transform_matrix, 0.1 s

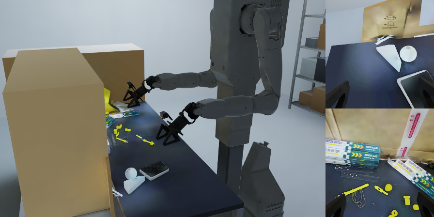R 607 -300 229, 80 -10 -59, 0 -99 16, 89. L 603 279 225, 80 5 -59, -4 -99 -14, 89. Base. Camera 1100 1505 869, -36 -87 -34, -93 38 0
right matrix: 0.597 -0.002 0.803 0.607 0.129 -0.987 -0.099 -0.300 0.792 0.163 -0.588 0.229; gripper: 0.089
left matrix: 0.593 -0.036 0.804 0.603 -0.131 -0.990 0.053 0.279 0.794 -0.136 -0.592 0.225; gripper: 0.089
base: 0.000 0.000 0.000

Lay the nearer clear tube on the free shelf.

left matrix: 0.593 -0.036 0.805 0.603 -0.131 -0.990 0.052 0.279 0.795 -0.137 -0.592 0.225
base: 0.009 0.005 0.000
